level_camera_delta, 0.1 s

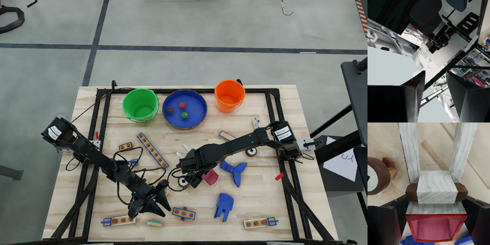R 68 971 222, -5 100 3, 67 1 74, 60. L -75 805 45, 77 -3 -63, 49 66 57, 30. Camera 1021, -1 90 43, 100 2 0

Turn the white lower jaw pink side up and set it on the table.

R513513503482509481485 L500500500500500500501
